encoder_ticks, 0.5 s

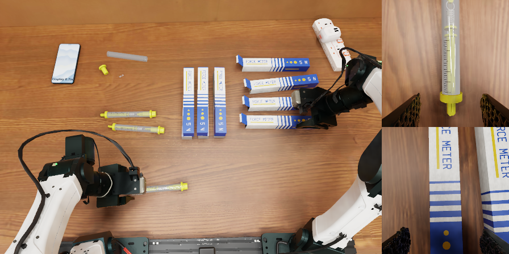R joints -19 118 84 -65 -29 -110, 352 -291 65, 3 50 -86, 100 -4 1, 59. L joints 8 72 32 -53 25 96, 161 202 49, 1 -42 -91, -100 -5 1, 50. Camera 68 26 801, 34 0 -94, -3 -100 -1
1828,3388,3005,1304,1721,798,59,2141,2870,2411,1446,2328,3143,50

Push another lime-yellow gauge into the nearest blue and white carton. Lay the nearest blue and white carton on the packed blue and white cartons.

1827,3403,2987,1332,1722,797,60,2144,2892,2387,1489,2326,3149,50
